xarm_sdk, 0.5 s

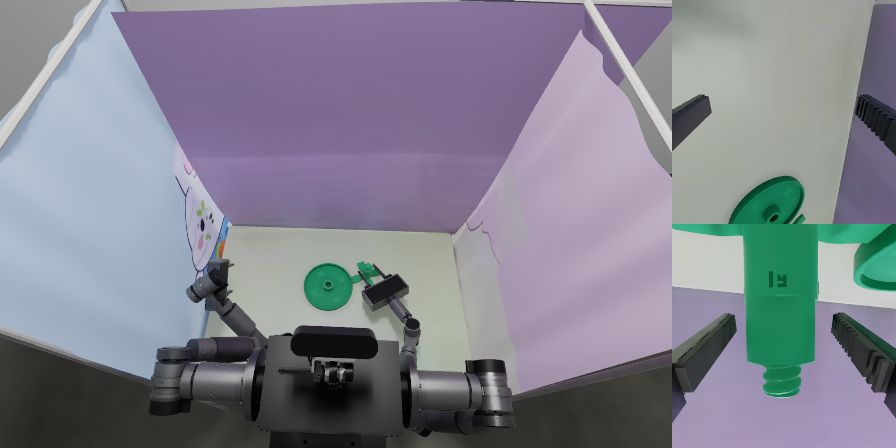R 490 -131 68, 81 46 -37, -49 87 0, 61. L 393 380 167, 51 -4 -86, 86 -3 52, 92. Camera -113 4 1416, 52 0 -86, 3 -100 2
right.set_servo_cartesian([489.8, -131.5, 68.3, 179.3, 68.6, -151.5])
right.set_gripper_position(565)
left.set_servo_cartesian([393.0, 380.4, 166.8, 148.9, 1.3, 87.4])
left.set_gripper_position(850)

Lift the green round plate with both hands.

right.set_servo_cartesian([497.0, -123.6, 97.8, 186.0, 67.2, -140.3])
right.set_gripper_position(573)
left.set_servo_cartesian([393.1, 380.4, 166.8, 149.0, 1.4, 87.4])
